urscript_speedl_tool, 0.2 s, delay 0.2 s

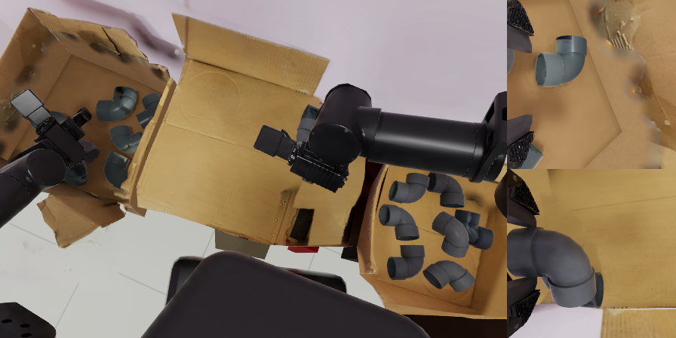R 160 780 239, 19 90 39, 39 -44 81, 58. L -523 879 349, -44 75 50, 75 1 66, 72. Camera 864, 0 97 24, 100 0 0

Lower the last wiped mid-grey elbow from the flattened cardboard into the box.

speedl(in_tool([-0.108, 0.043, -0.091, 0.00, 0.00, 0.00]), a=5) # right
rq_move(202) # right
speedl(in_tool([0.007, 0.089, -0.144, -0.19, -0.06, 0.17]), a=5) # left
rq_move(0) # left
